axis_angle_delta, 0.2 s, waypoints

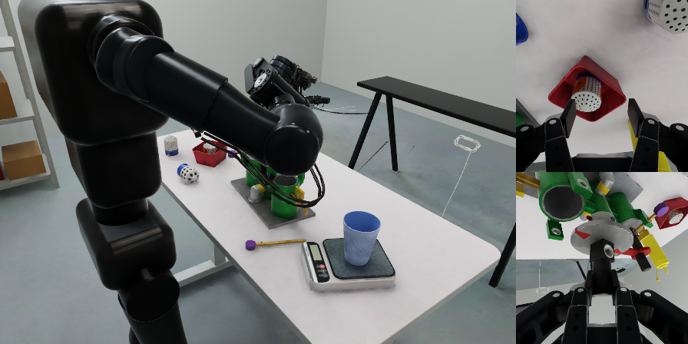R 397 -71 259, 46 54 -70, -49 82 30, 23. L 361 372 110, 28 -9 -96, 29 96 0, 63. Camera -171 -833 652, 48 73 -48, 84 -55 0

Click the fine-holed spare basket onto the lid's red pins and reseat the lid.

right position: -0.6 0.3 0.9; rotation: 0.58 0.71 -0.40 15.9; gripper: 0.0
left position: -3.1 5.6 -0.2; rotation: 0.35 0.93 -0.12 8.8; gripper: 6.4
